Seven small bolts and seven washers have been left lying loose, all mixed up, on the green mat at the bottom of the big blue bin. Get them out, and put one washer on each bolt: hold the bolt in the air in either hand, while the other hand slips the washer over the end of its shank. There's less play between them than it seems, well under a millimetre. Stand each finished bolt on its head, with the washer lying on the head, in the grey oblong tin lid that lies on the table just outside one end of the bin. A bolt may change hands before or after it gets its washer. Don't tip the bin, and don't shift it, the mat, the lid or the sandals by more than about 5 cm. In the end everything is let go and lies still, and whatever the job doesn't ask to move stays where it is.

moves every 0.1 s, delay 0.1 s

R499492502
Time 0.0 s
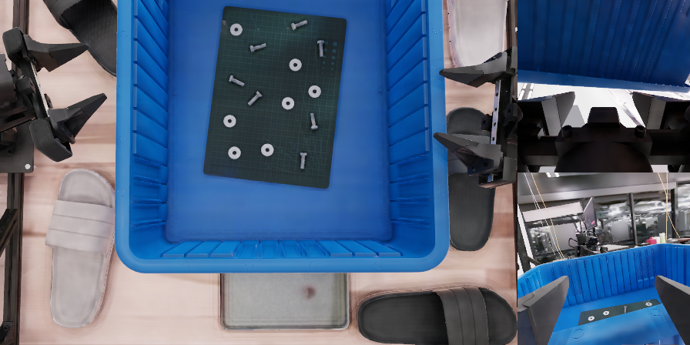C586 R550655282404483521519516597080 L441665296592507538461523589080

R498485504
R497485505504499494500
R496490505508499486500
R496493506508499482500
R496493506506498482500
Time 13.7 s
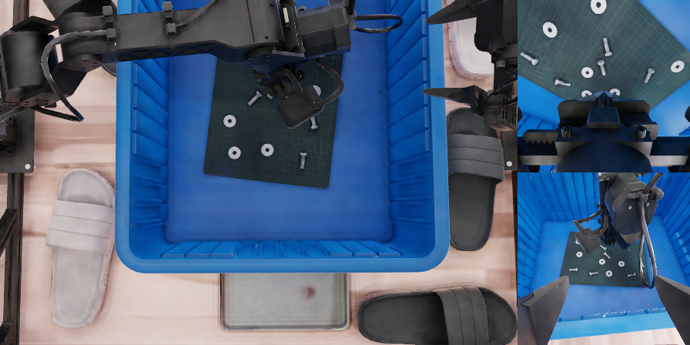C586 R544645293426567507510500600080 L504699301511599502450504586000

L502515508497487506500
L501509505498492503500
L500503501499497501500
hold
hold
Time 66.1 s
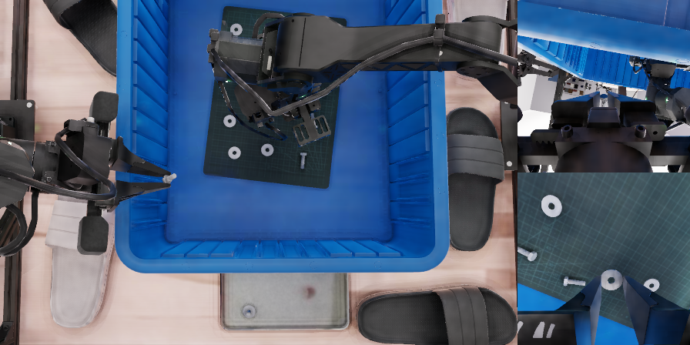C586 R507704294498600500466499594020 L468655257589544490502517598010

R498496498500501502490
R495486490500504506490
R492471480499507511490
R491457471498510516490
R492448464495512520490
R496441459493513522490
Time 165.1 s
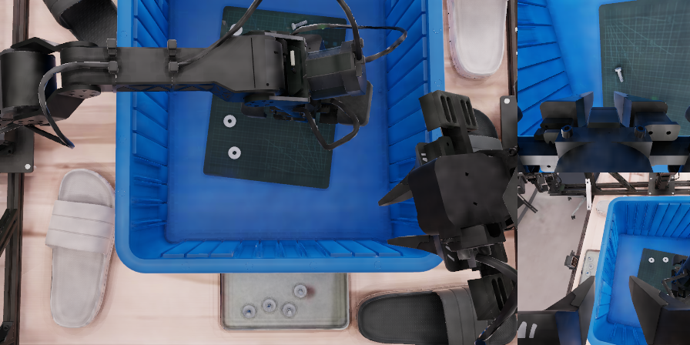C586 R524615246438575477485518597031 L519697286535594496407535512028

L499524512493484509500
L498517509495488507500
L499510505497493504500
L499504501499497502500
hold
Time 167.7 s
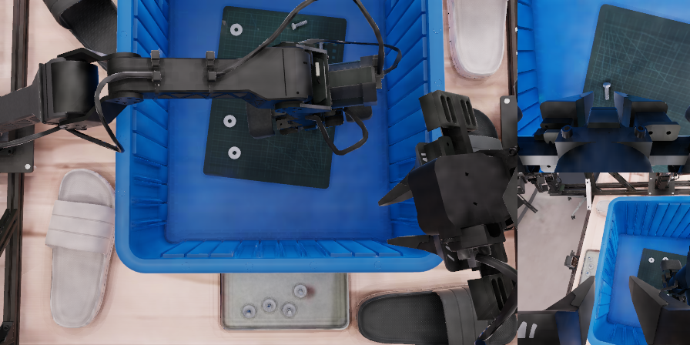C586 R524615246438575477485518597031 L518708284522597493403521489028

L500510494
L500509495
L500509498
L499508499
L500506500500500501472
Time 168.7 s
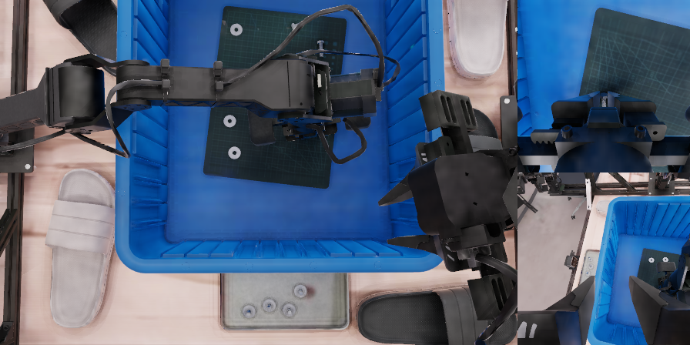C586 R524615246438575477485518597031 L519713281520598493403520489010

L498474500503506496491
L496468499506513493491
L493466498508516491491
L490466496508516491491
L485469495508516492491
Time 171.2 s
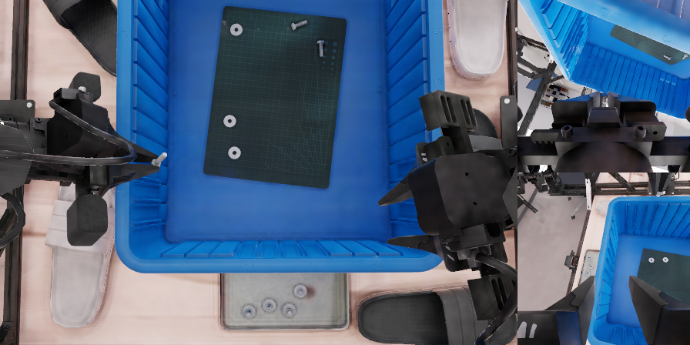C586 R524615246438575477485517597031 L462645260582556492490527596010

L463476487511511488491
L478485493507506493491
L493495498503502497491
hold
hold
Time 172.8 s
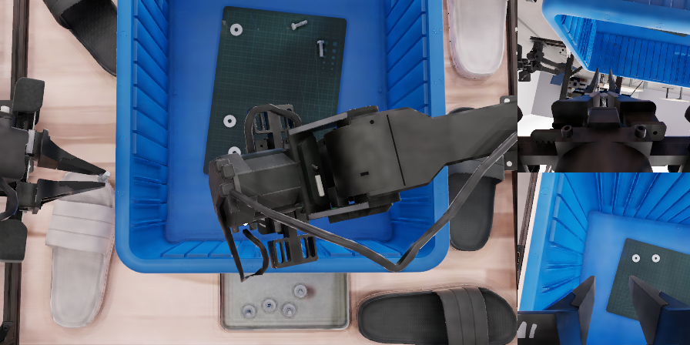C586 R488668258467594495486501599031 L453638257587548490502517599010

R476603537505498482500
R487590533503498485500
R495569526502498488500
R499541515501499493500
R500516505
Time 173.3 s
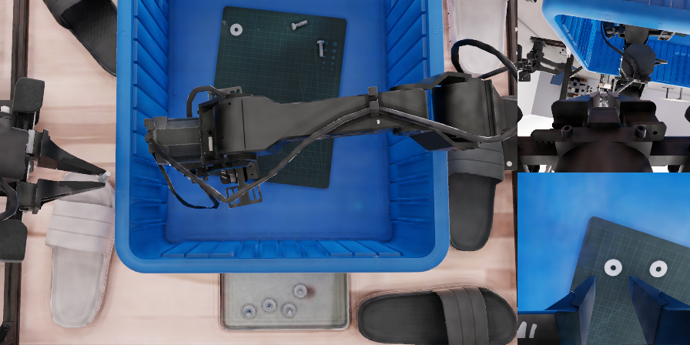C586 R483709272491600499483499599031 L453638257587548490502517599010

R500503501
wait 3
R499503500
R498506500
R499509499
R499509499
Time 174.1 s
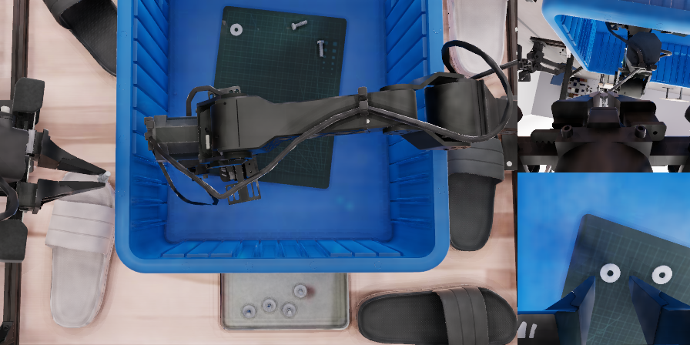C586 R483710273491600499483499599031 L453639257587548490502517599010

R500508499
R500507500
R500507500
R499505500
R500503500499500500469
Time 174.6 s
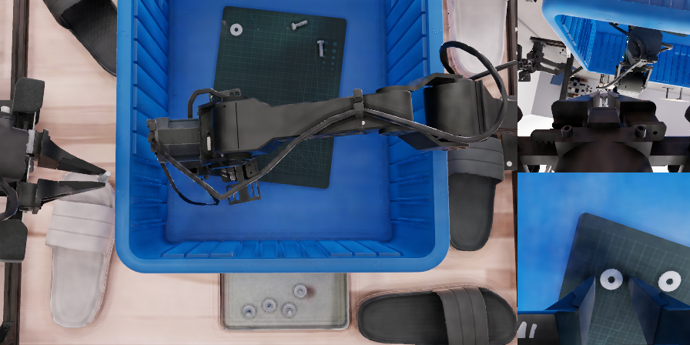C586 R483714272491600499483499599031 L453639257587548490502517599010

R501501500499500500469
R501501500500500500480
R501502500500500499481
R500501500500500499481
R501493500
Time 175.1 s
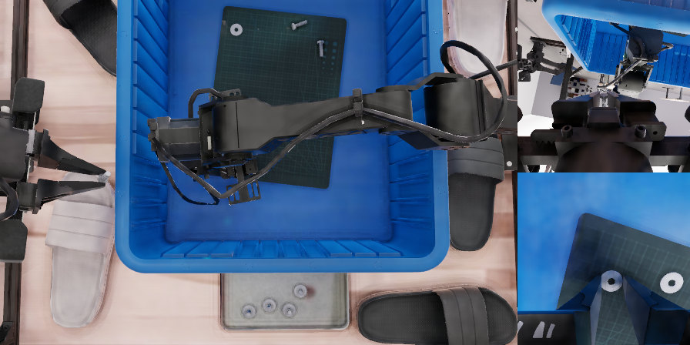C586 R483714272491600499483500599020 L453639257587548490502517599010

R502485500
R503474500500500501490
R504466501500500503490
R502477501
R501492501
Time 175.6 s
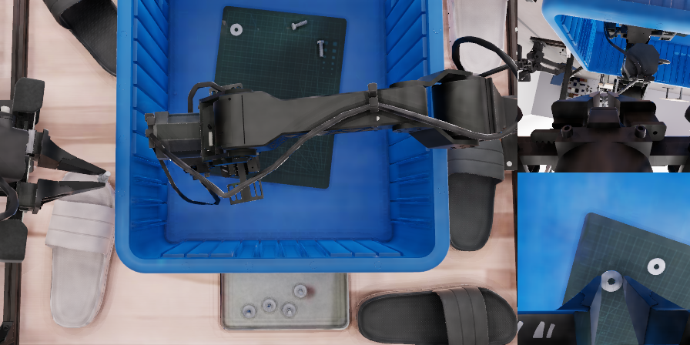C586 R484704272489599499483500599020 L453639257587548490502517599010

hold
hold
hold
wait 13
R500497499
R501488497499501503490
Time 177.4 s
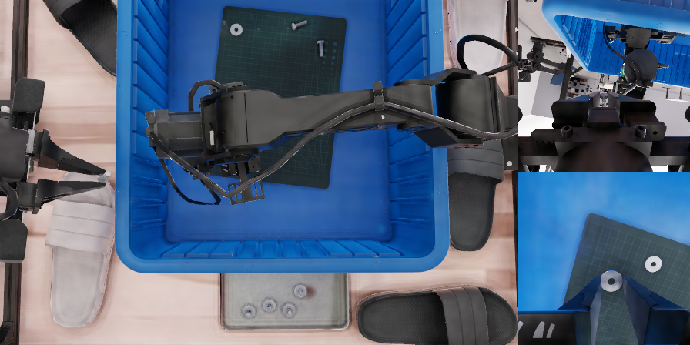C586 R484703272489599499483500599020 L453639257587548490502517599010

R503476494498503506490
R506465491498504509490
R509456489497505511490
R514451487496506513490
R519449486494506514490
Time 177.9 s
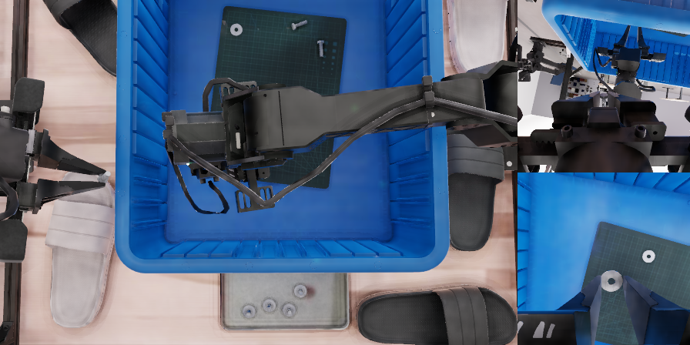C586 R487685268474596497490501599020 L453639257587548490502517599010

R523450487494506515490
R526453488493506515490
R529457488493505514490
R529462490493504513490
R528469492493504512490
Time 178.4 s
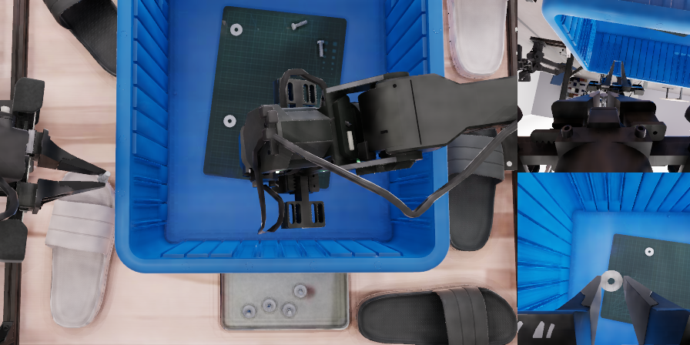C586 R499662262450586490498510599020 L453639257587548490502517599010

R524476494493503509490
R519483496495502507490
R512490497497501504490
R505497498
hold
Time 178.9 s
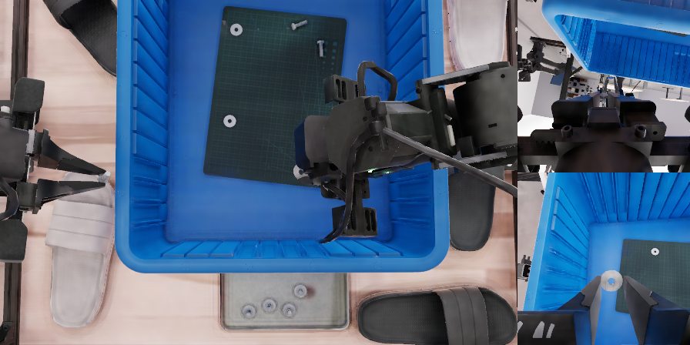C586 R507654260441579486499517599020 L453639257587548490502517599010

hold
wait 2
L503501499
L514504496
L529508491
L543513489500500501491
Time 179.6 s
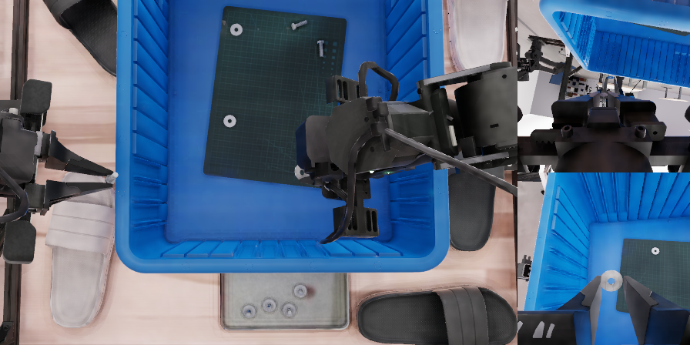C586 R507654260441579486500517598020 L458640255587548490502517599010

L552518490
L558523494
L560528498
L558533503
L552534507
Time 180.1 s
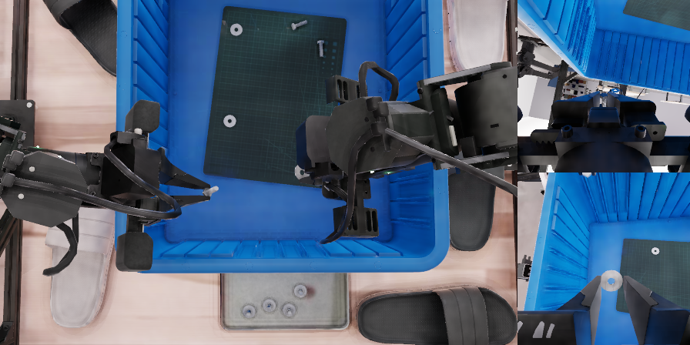C586 R507654260441579486500517598020 L486653253586549490502517599010

L543532509
L532526510
L519517506
L508506502
L502501500
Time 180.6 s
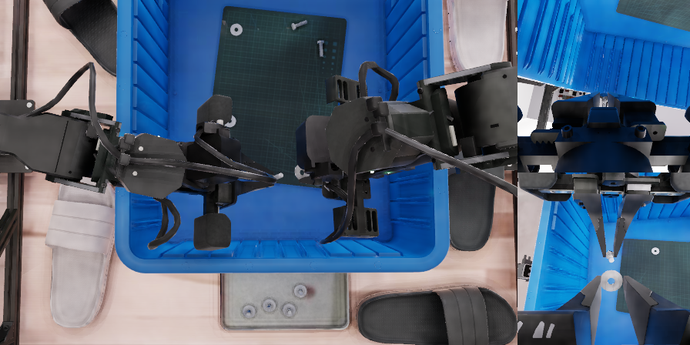C586 R507654260441579486500517598020 L500664257586549490501517599010

hold
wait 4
R498501500500501502490
R494503500500501506490
R491507500500502510490
R490508500500502512490
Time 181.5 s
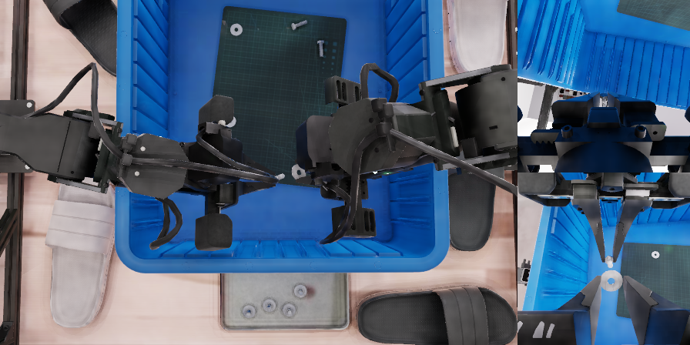C586 R506655260436576486500518598020 L500664257586549490501517598010

R492507500500502513490
R494506501500503512490
R497504500500502508490
R499502500500501503490
hold
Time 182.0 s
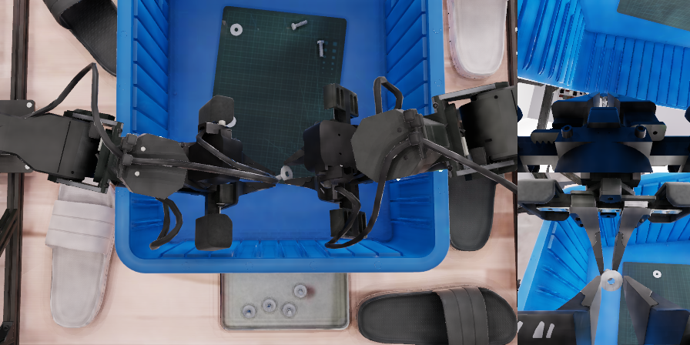C586 R502657260423563489500517598020 L500664257586549490501517598010

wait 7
R500501499
R500503499
R500503499
R499503499
R498503499
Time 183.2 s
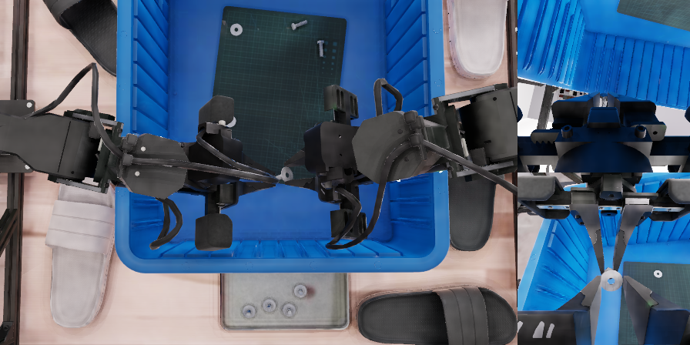C586 R503658259423563489500518598020 L500664257586549490501517598010

R498503500500499500490
R498503500
R498503500
R499504499
R499504500
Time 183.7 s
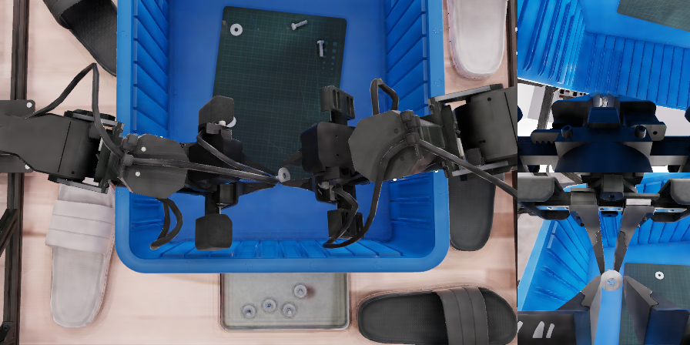C586 R502659259423562488499518598020 L500665257586550490502517598010

R500500500
R500500500
hold
hold
hold
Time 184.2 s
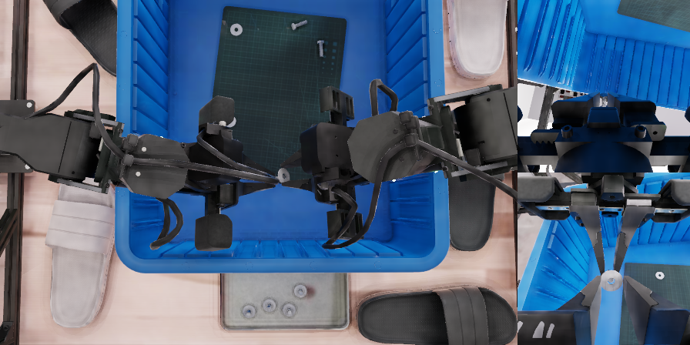C586 R502659259423563488499518598020 L500665257586550490502517598010

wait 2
R498500500
R497500500
R498501500
R499501500500500498490
R499502500501500492490
R499502499502500488490
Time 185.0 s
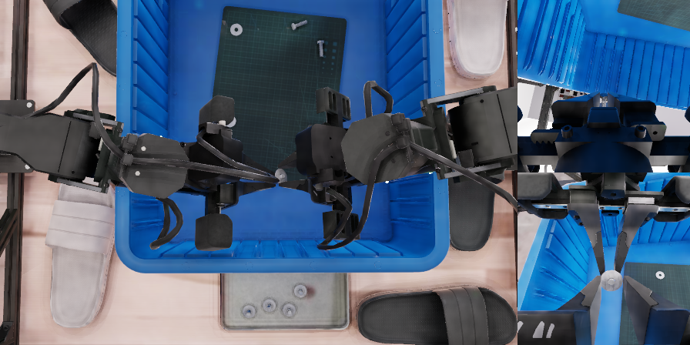C586 R501660259425565488500517598020 L500664257586549490502517598010

R498502499503500485490
R498503499503500483490
R499501500502500490490
hold
hold
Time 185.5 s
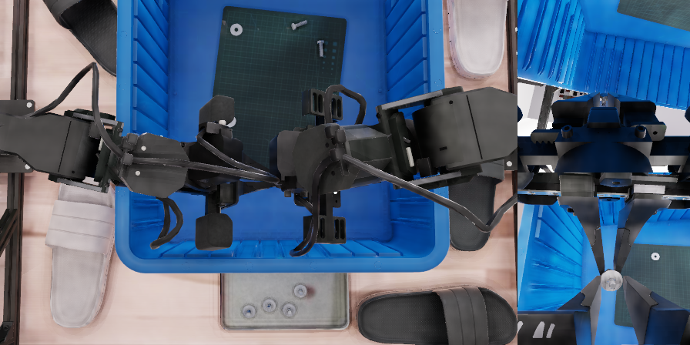C586 R500661259440580491503513599020 L500665257586549490502517598010

hold
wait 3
R500500500500500500514
R500500500500500500505
hold
hold
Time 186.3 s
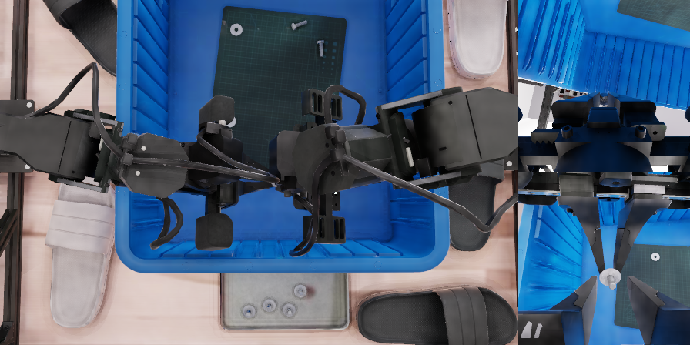C586 R500661259440580491503513599025 L500665257586549490502517598010

hold
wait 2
R500500500497498499495
R500500500495496499495
R500500500496497499477
R500500499499499500479
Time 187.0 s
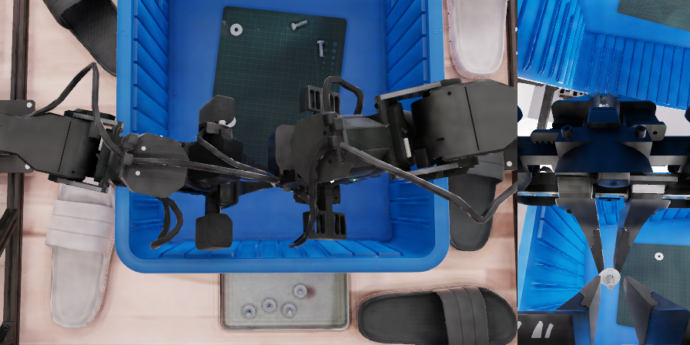C586 R500661259441580486500518598010 L500665257586549490502517598010

R500499500500500500490
hold
hold
hold
hold
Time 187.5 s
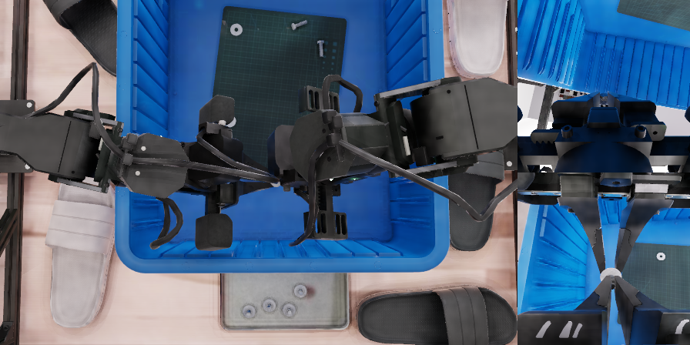C586 R500661259442580486500517598003 L500664257586549490502517598010

hold
hold
hold
L500500499500500499519
L500500500500500499519
L500500500500500500516
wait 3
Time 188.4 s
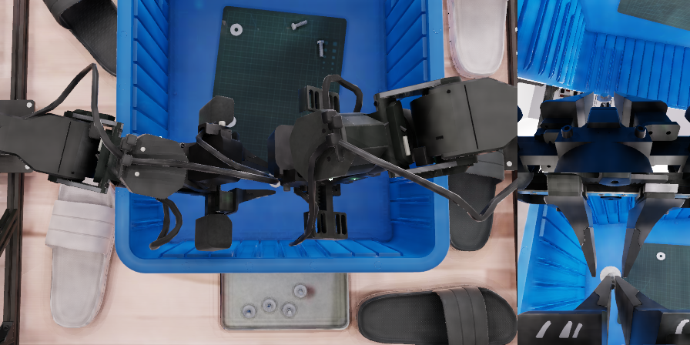C586 R500661259442580486500517598003 L500664257587549490502517598028

hold
L491494501
L482488502
L477481513
L476478523
L485486517
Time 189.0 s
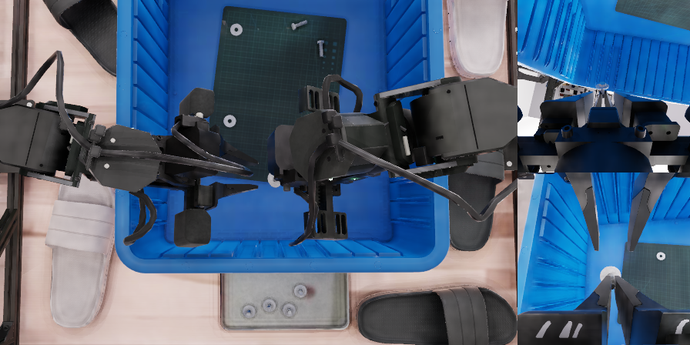C586 R500661259442580486500517598003 L492657262587549490501517598028

L495496505
hold
hold
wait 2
R506484485502493503497
R511469470504486505497
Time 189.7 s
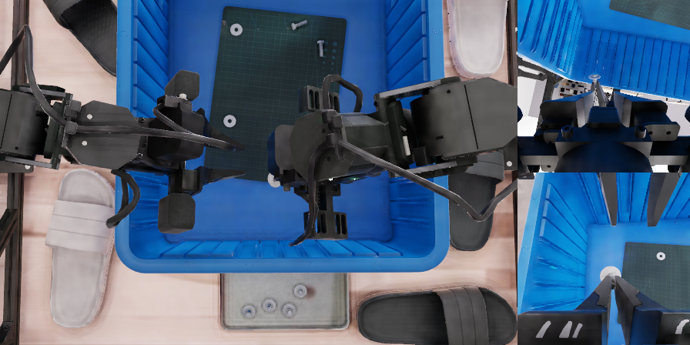C586 R500660258442580485499517599003 L491656263587549490502517598028

R516462459505482506497
R517464457505482506497
R518467457504482506497
R518467457504482507497
R518468456504482507497
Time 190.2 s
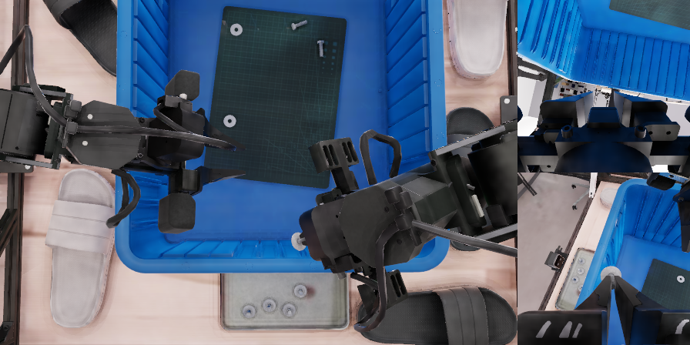C586 R507643238440575473468509594003 L491656263587549490502517598028

R518468456504483507497
R518469456504483507497
R518470455504483507497
R518470456503483507497
R519470455503483507497
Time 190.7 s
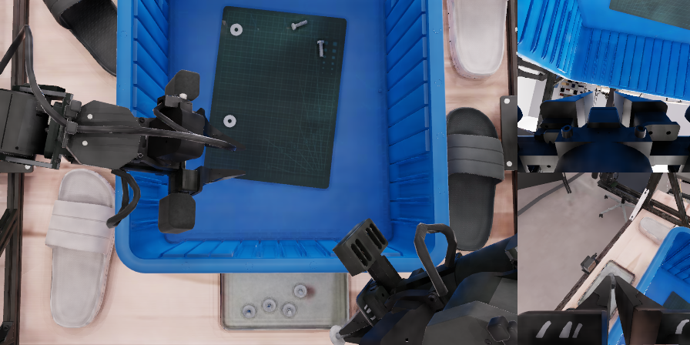C586 R517625212442569457438497579003 L491656263587549490502517598028

R511482473502490504497
R503493492501497502497
hold
hold
hold
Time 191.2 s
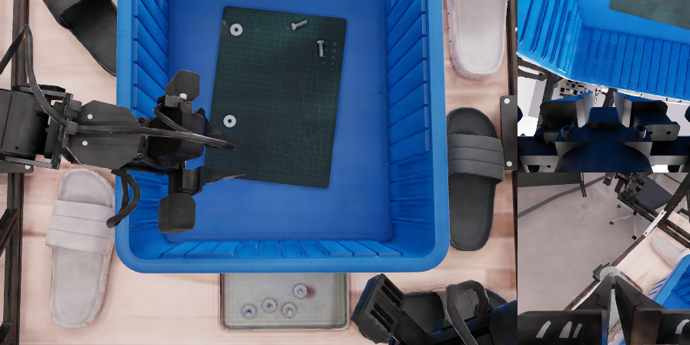C586 R519621205443568453432493573003 L491656263587549490502517598028

hold
R494519496505498497497
R481567488516493491497
R473628484530486482497
R479670492538480474497
R493609499523486483497
R505602509520486482497
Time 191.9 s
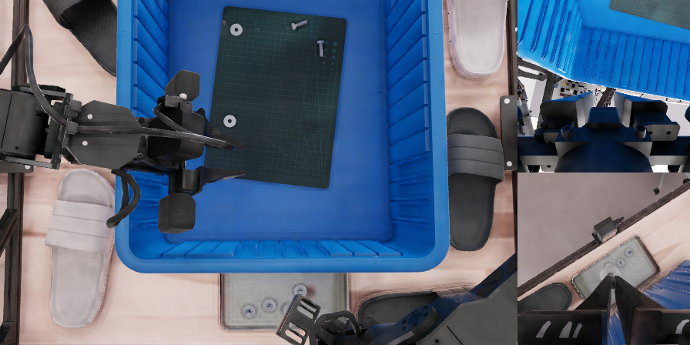C586 R513670202472593476416488553003 L491656263587549490502517598028

R513605516520484480497
R518598518519485481497
R510542509508493491497
R501505500
hold
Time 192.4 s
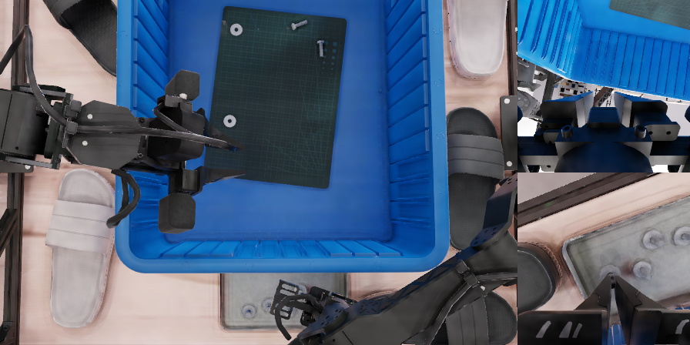C586 R519706208497600496406499534003 L491656263587549490502517598028

hold
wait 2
R499501504
R499502507
R500504508
R500505507
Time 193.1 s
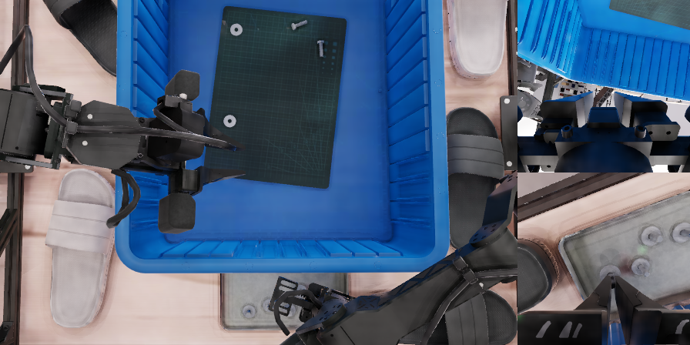C586 R518707210498600496406499535003 L491656263587549490502517598028

R500506505
R499507504
R500508503
R500508502
R500508501
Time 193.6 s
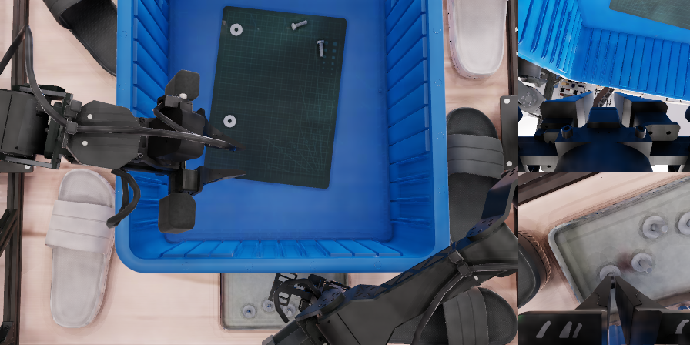C586 R518710212498600496406499535003 L491656263587549490502517598028

R499507500
R500505500500500500514
R500501500500500501510
R500500500500500500508
hold
